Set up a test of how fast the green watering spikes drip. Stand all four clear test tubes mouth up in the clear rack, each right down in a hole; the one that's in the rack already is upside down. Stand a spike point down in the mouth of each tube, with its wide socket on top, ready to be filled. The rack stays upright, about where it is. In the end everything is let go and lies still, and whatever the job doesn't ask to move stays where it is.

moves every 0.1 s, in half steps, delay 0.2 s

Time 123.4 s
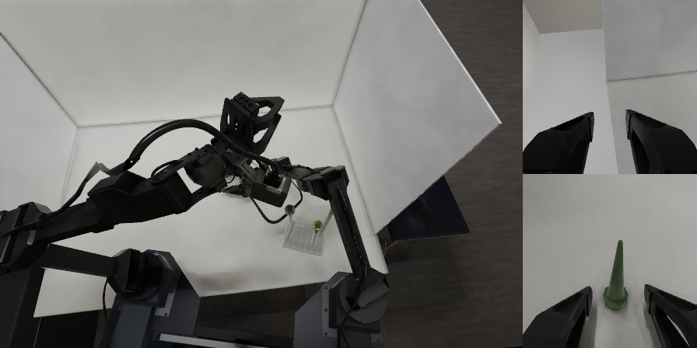C561 R469740370410543492491499600051 L510589329567509574512401501029

R490518497
R490520495
R490520497
R495520498
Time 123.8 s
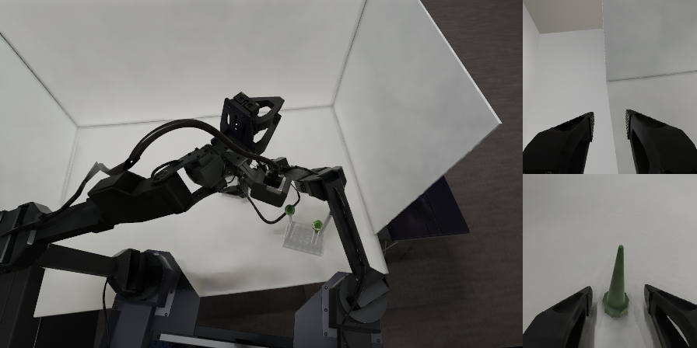C561 R467741370410543492491499600051 L510589329567509574512401501029

R499526498
R501524497
R502524499
R503526501
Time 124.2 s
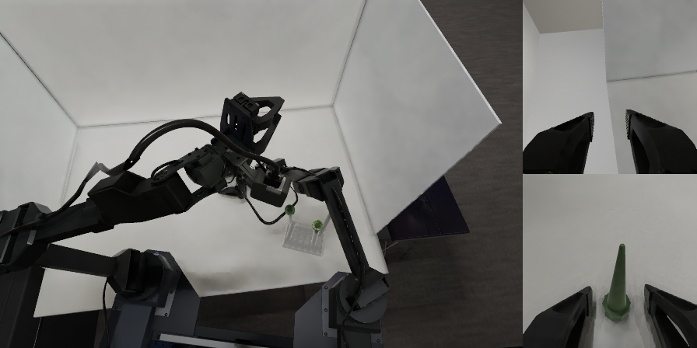C561 R466743369410543492491500600051 L510589329567509574512401501029

R502524499
R501524497
R502524499
R501524497
